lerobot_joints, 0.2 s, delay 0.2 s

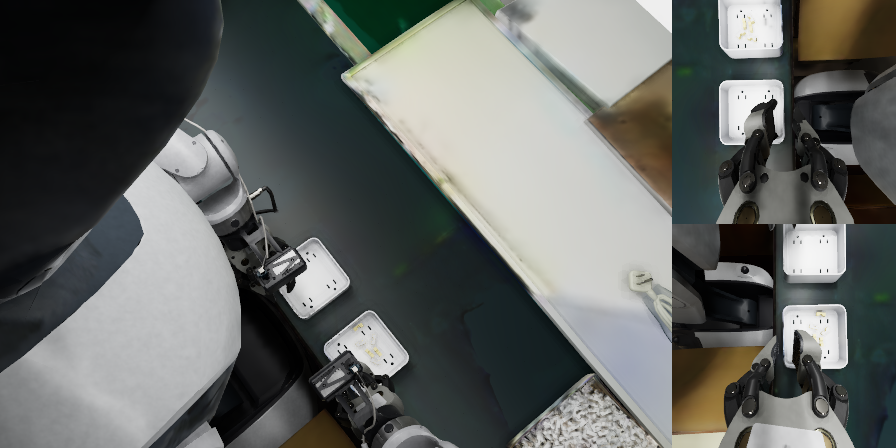R joints -115 -14 71 -118 -76 -37 -1, 164 -191 57, 0 70 -71, 100 0 0, 19. L joints 75 -49 -27 -117 72 -26 -34, 159 -16 55, -1 -70 -72, -100 1 1, 20. Camera 140 -195 970, 17 22 -96, 79 -61 0
{"right_j1.pos": -114.9, "right_j2.pos": -13.6, "right_j3.pos": 71.2, "right_j4.pos": -118.2, "right_j5.pos": -76.4, "right_j6.pos": -36.6, "right_j7.pos": -0.5, "right_grip.pos": 16, "left_j1.pos": 75.1, "left_j2.pos": -48.6, "left_j3.pos": -26.6, "left_j4.pos": -116.7, "left_j5.pos": 71.7, "left_j6.pos": -25.9, "left_j7.pos": -34.3, "left_grip.pos": 17}

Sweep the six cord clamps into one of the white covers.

{"right_j1.pos": -119.7, "right_j2.pos": 17.5, "right_j3.pos": 67.2, "right_j4.pos": -124.0, "right_j5.pos": -62.7, "right_j6.pos": -17.9, "right_j7.pos": -14.3, "right_grip.pos": 16, "left_j1.pos": 75.2, "left_j2.pos": -39.7, "left_j3.pos": -30.9, "left_j4.pos": -127.3, "left_j5.pos": 64.7, "left_j6.pos": -26.0, "left_j7.pos": -37.5, "left_grip.pos": 17}
